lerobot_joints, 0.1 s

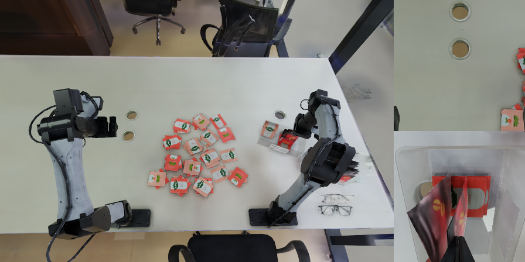R joints -21 110 94 -72 0 91, 346 -440 113, 4 -1 -100, -93 37 -4, 1. L joints 13 76 98 -84 5 10, 273 356 304, 48 1 -88, 2 -100 0, 98. Camera -88 38 969, 46 -3 -89, -1 -100 2
{"right_j1.pos": -21.0, "right_j2.pos": 109.7, "right_j3.pos": 93.8, "right_j4.pos": -72.1, "right_j5.pos": -0.2, "right_j6.pos": 91.0, "right_grip.pos": 1, "left_j1.pos": 12.7, "left_j2.pos": 76.1, "left_j3.pos": 97.8, "left_j4.pos": -83.5, "left_j5.pos": 5.4, "left_j6.pos": 10.3, "left_grip.pos": 100}

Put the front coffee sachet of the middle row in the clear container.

{"right_j1.pos": -21.3, "right_j2.pos": 109.0, "right_j3.pos": 93.2, "right_j4.pos": -71.4, "right_j5.pos": -0.2, "right_j6.pos": 90.6, "right_grip.pos": 0, "left_j1.pos": 12.7, "left_j2.pos": 76.1, "left_j3.pos": 97.8, "left_j4.pos": -83.5, "left_j5.pos": 5.4, "left_j6.pos": 10.3, "left_grip.pos": 100}
